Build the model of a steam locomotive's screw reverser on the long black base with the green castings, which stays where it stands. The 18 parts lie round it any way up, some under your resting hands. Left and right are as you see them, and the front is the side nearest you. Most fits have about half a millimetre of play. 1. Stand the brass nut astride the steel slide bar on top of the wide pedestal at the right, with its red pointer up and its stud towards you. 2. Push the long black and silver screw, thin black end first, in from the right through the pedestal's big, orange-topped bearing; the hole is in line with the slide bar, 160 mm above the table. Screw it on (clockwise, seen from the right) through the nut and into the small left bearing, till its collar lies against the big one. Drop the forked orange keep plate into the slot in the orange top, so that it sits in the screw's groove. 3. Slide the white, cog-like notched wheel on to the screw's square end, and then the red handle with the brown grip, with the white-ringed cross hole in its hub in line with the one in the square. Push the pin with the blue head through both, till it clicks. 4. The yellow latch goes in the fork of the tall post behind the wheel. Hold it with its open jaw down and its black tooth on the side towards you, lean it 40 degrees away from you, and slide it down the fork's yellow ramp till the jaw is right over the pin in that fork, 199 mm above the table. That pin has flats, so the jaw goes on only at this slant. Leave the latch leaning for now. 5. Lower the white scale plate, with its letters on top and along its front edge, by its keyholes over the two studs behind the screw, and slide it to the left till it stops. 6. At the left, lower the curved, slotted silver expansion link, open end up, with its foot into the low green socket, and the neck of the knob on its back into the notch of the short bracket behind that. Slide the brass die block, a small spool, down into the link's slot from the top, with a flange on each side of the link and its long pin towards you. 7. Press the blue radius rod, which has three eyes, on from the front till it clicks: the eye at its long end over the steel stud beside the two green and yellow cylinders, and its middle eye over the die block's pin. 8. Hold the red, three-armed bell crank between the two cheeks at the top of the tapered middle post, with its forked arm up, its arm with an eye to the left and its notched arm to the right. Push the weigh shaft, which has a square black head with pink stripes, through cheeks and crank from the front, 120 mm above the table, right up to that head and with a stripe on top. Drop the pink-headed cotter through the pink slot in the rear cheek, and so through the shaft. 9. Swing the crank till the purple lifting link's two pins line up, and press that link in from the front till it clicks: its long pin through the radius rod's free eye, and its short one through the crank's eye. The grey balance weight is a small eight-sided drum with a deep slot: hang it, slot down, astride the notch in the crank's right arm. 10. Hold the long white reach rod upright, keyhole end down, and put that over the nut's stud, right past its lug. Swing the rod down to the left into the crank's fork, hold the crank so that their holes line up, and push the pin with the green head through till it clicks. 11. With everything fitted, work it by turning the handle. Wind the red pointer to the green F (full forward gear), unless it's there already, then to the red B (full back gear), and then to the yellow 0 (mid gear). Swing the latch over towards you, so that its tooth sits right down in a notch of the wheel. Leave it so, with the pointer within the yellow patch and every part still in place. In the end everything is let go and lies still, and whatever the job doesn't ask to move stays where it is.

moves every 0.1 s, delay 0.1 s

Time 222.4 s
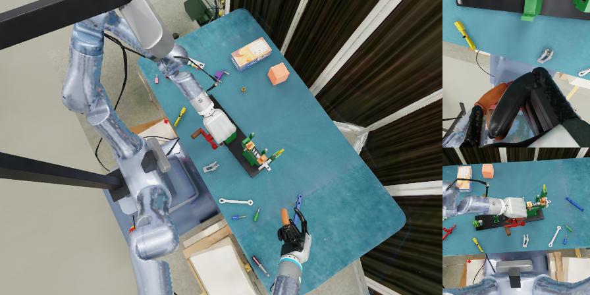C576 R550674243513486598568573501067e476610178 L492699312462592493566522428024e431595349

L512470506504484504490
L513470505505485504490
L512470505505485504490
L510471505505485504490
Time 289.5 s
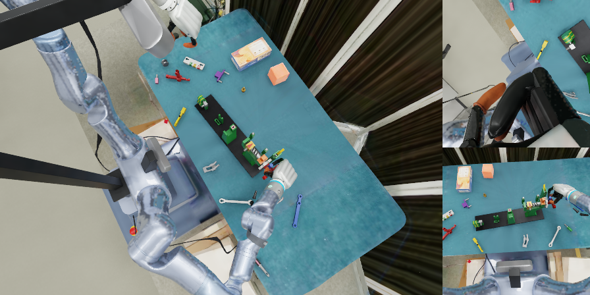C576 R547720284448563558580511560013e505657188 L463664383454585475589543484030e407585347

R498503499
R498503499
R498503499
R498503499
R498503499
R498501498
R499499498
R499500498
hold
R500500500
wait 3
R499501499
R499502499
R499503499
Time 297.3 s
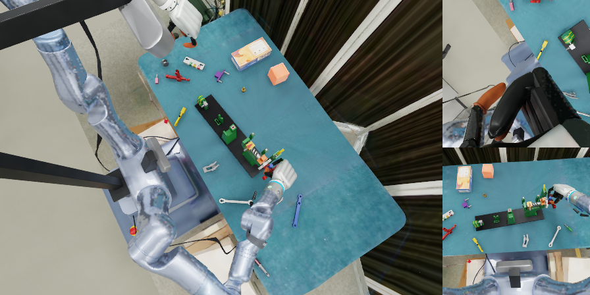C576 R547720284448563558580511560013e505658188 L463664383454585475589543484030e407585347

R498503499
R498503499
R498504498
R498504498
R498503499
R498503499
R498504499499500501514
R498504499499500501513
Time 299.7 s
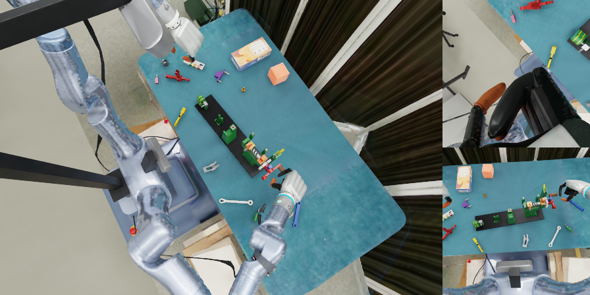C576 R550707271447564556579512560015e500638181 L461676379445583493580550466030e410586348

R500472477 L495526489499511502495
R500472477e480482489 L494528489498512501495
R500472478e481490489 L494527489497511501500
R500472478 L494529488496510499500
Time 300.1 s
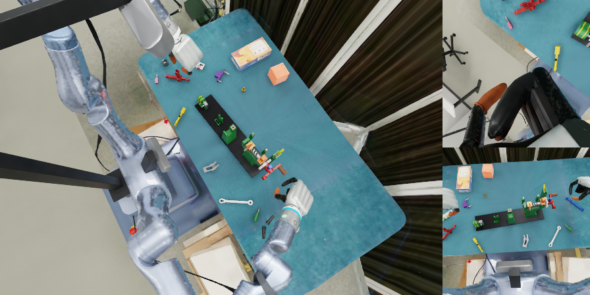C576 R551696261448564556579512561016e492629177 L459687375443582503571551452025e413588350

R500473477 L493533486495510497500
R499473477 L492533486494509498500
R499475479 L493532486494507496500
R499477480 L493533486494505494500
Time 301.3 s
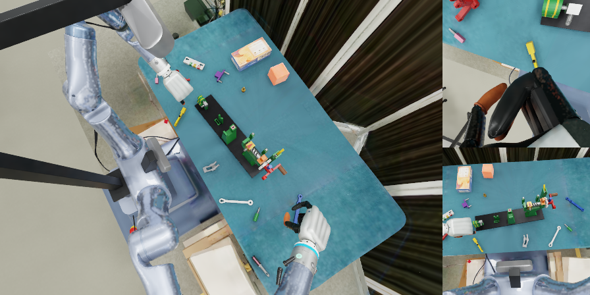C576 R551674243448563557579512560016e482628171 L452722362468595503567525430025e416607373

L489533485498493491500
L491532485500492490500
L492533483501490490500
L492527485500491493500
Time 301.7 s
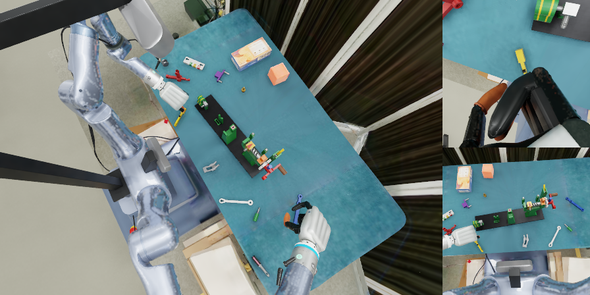C576 R551674243448563557579512560016e482628171 L450735358485599505575515435025e409622383

L493526485502490493500
L494529486505489491500
L493523485501490495500
L496519490501492496500
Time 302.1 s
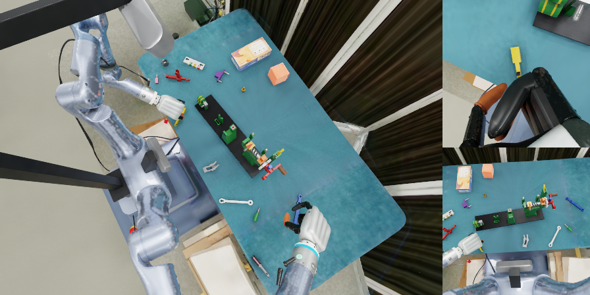C576 R551674243448563557579512560016e482628171 L447746353495599511583510446025e399643388

L499519494504493496500
L497520493503494498500e479535492
L498515493502495498500e482528492
L498509496501497499500
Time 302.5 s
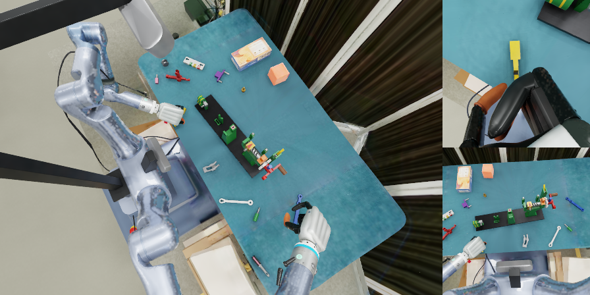C576 R551674243448563557579512560016e482628171 L446753350499599516588508453025e392657386

L500507498
L500508501
L500508501500499499500
L500507500
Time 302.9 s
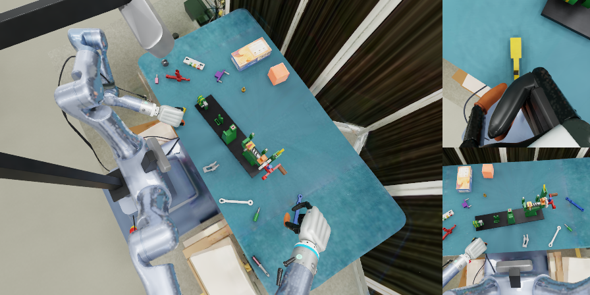C576 R551674243448563557579512560016e482628171 L445756350499599516589508455025e390662385

L501507500
L501507500
L500505500
L500502499
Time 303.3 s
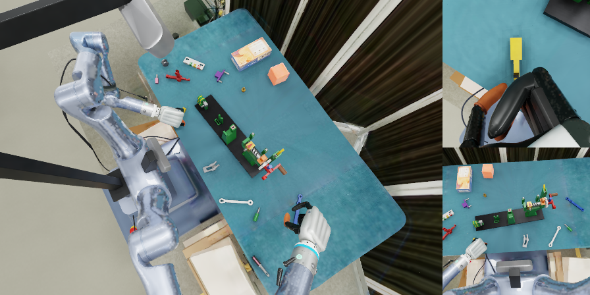C576 R551674243448563557579512560016e482628171 L445759350500599516589507456025e390664384

hold
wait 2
L500503500
L500506501
L500505501
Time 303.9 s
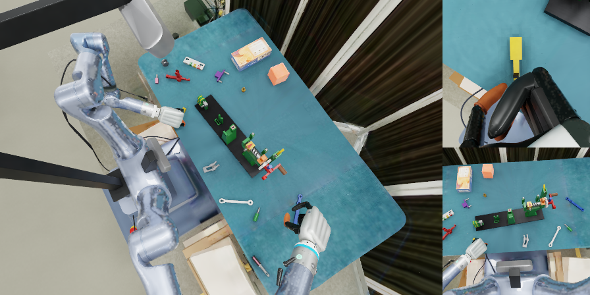C576 R551674243448563557579512560016e482628171 L445760350500599516589507456025e390665383

L501504500
L501504500
L500504500
L500502500
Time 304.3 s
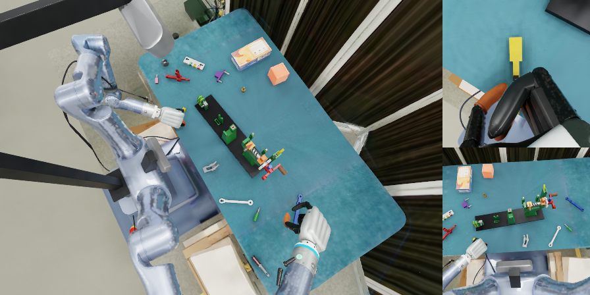C576 R551674243448563557579512560016e482628171 L445762351500599516589507456025e390667383

hold
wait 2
L501501501501500500487
L501503502501500500487
L500503501500499500488
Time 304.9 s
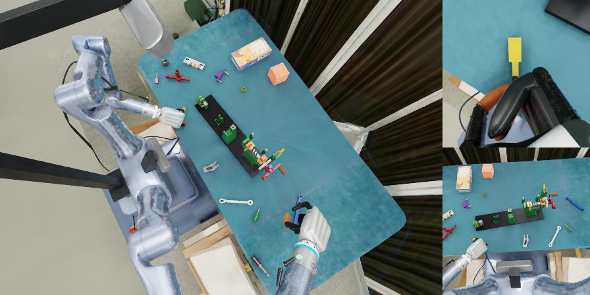C576 R551674243448563557579512560016e482628171 L446763351501599517589507456013e390667383

L499501500500499500493
hold
hold
hold
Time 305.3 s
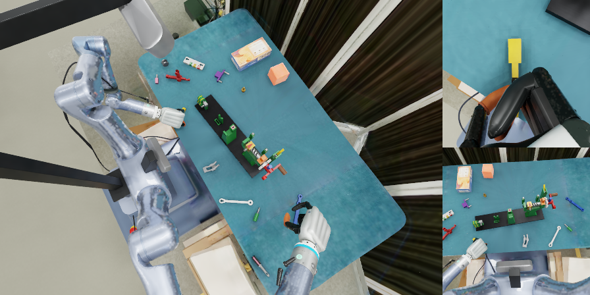C576 R551674243448563557579512560016e482628171 L446763351501599517590507456007e390667383

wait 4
L500488501
L501477501
L514467506504504499498
L526462511508506497498
L538464513510508495498
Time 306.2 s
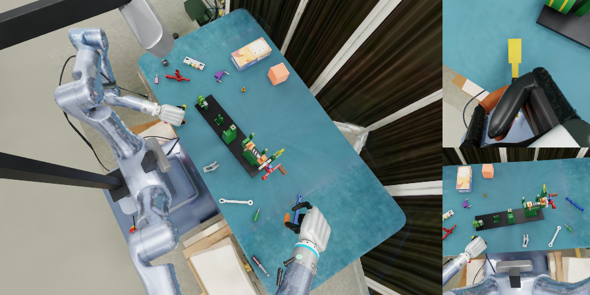C576 R551674243448563557579512560016e482628171 L449753352502598521588508454007e392660385

L543470514510509495498
L540475511509507495498
L534480508508505495498
L531483505507505496498
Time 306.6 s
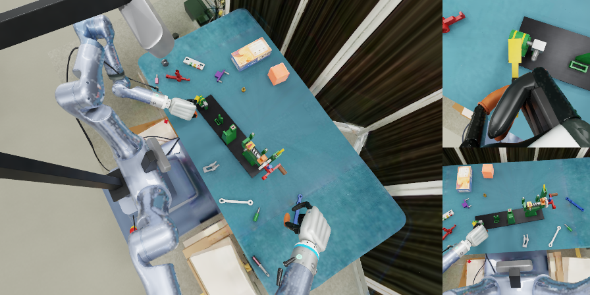C576 R551674243448563557579512560016e482628171 L465741356512594533584508446007e400651388

L520488504504503498498
L520488502504503497498
L527485503506504496498
L533482503506505496498
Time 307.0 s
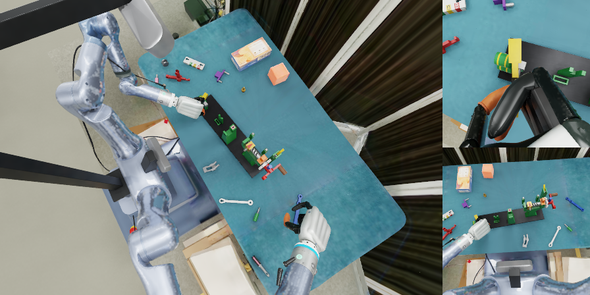C576 R551674243448563557579512560016e482628171 L475736358518590539581509442007e406648388

L520489503504503498498
L520488502505502497498
L527485501506503496498
L533481498505504495498
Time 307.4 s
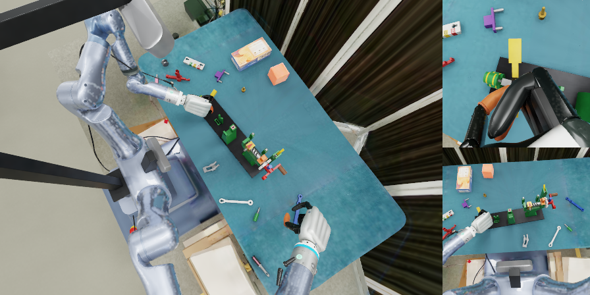C576 R551674243448563557579512560016e482628171 L485730358524586545579510439007e412645387

L521489500504503497498
L521488499504503497498
L527485498505503497498
L533481497505503495498
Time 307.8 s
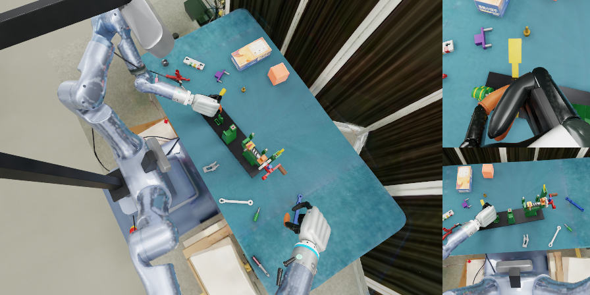C576 R551674243448563557579512560016e482628171 L496725357530582548576510436007e417643386

L521488499503502497498
L520489496503502497498
L527486494505503496498
L533481492505503495499
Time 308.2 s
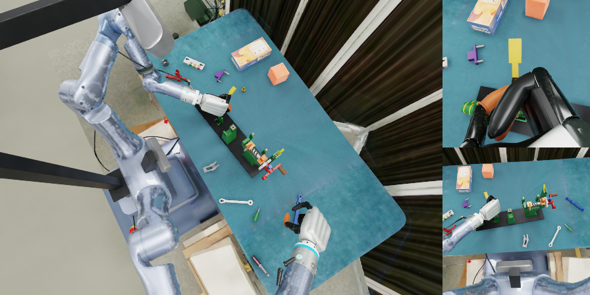C576 R551674243448563557579512560016e482628171 L506719356536578552575510434007e423641384

L520488495503502497499
L520489494502502497499
L526487491503503497499
L532482488504503495499
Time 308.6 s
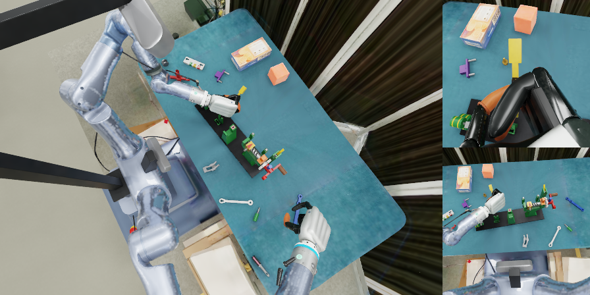C576 R551674243448563557579512560016e482628171 L516714354541573554573509432007e429639381

L520489493503502497499
L519489491502502497499
L525486488503502496499
L531483484504503495499
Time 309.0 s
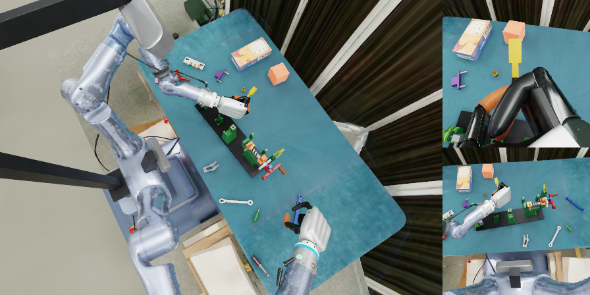C576 R551674243448563557579512560016e482628171 L525709350546568556571509431007e435638378

L519490489502502497499
L518490488502502497499
L524488485503502497499
L529484480503503495499
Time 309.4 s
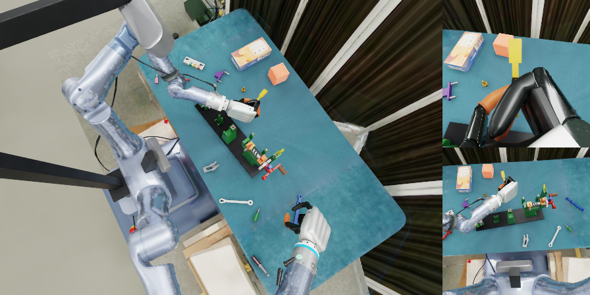C576 R551674243448563557579512560016e482628171 L535704345551564558570508429007e440638374

L518491487501502497499
L517492485501502498499
L522490481502502497499
L526486475502503495499
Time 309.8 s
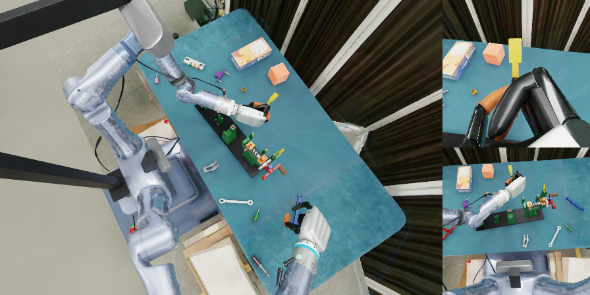C576 R551674243448563557579512560016e482628171 L543700338556560558568507427007e446639369

L516493484501502497499
L515494482501502497499
L520493477502502497499
L523491470502503496499e518502476
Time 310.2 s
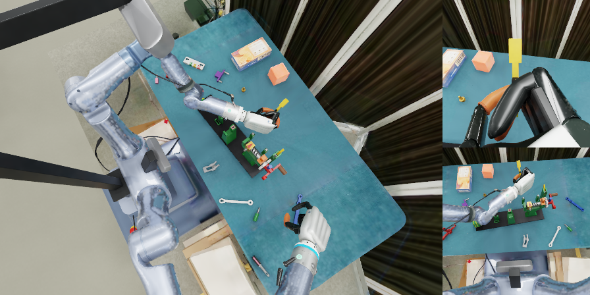C576 R551674243448563557579512560016e482628171 L551697331560556557566505425007e451640363

L514494481501502498499
L512497480501502498499
L516497475501502497499
L518497466500503497499
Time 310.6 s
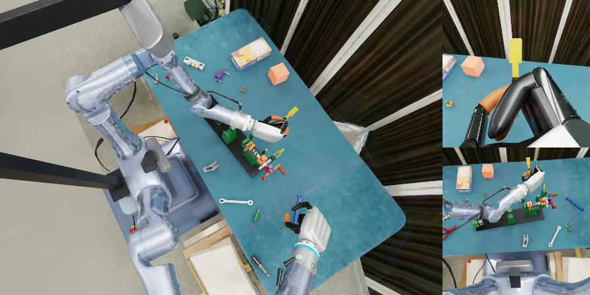C576 R551674243448563557579512560016e482628171 L558694321564552557564504424007e456641356

L511498479
L507503481500502498499
L508506480
L507506477500503498499
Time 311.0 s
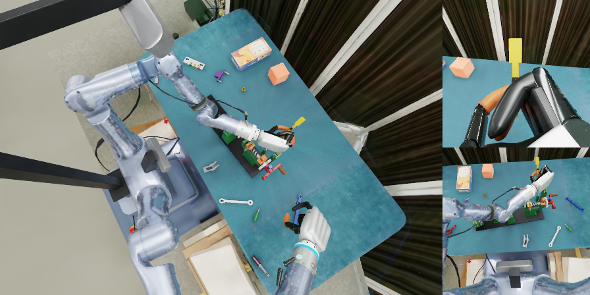C576 R551674243448563557579512560016e482628171 L563695312567550555563502422007e460645349

L506505482
L504504486
L501504489
L499505493
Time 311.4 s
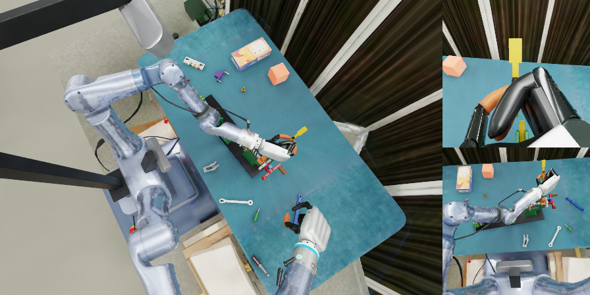C576 R551674243448563557579512560016e482628171 L564697305569549553561501421007e461649344

L498504495
L498504495
L498504496
L498504495501501499499
